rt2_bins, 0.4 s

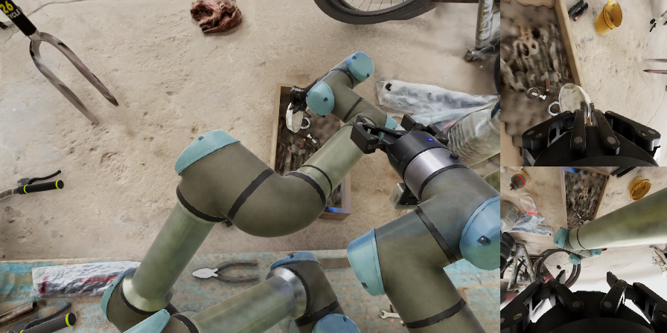R 402 -252 618, 83 2 -56, 1 100 6, 88. L 692 -181 211, 19 40 -90, 37 82 44, 13. Camera 102 27 1140, 38 -4 -92, -6 -100 3

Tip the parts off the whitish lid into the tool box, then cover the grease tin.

0 128 128 128 128 128 128 0 129 130 134 131 126 128 254
